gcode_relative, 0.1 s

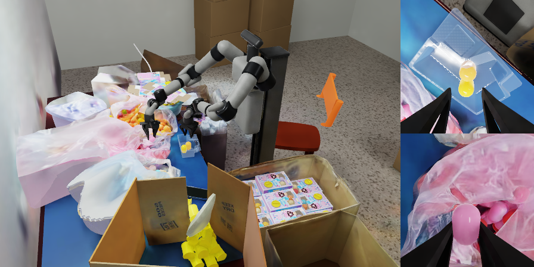R 532 -90 138, 7 35 -94, 99 6 10, 31. L 312 -89 104, 1 -3 -100, -58 82 -3, 40. Camera 856 1552 1296, -29 -77 -56, -94 35 0

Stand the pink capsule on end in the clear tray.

T1 G91 G1 X-5.2 Y-5.3 Z-1.8 A0.8 B0.4 C-0.3 S25.4
T2 G91 G1 X4.3 Y4.0 Z4.3 A-0.3 B-0.5 C0.0 S40.1
